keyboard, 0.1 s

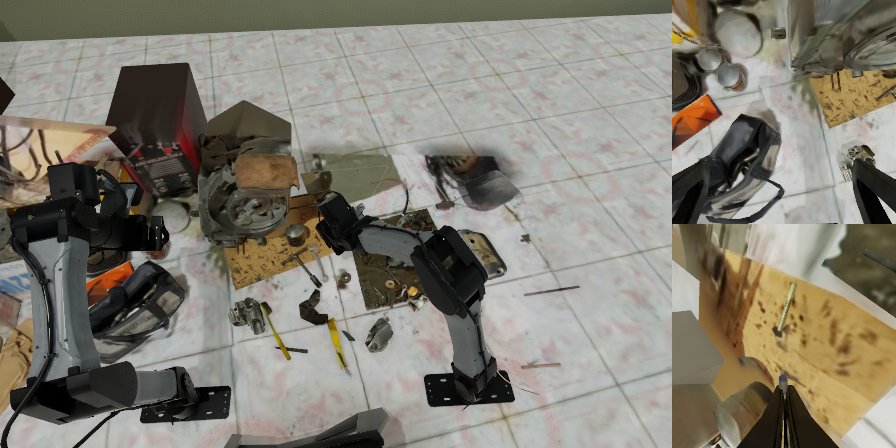R -44 875 569, -35 77 53, 54 63 -56, 4. L -419 630 406, -1 89 46, 100 0 2, 98. Camera 929, -2 82 57, 100 2 0

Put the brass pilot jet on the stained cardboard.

R> a3 f3 w3 e3 j2 x4
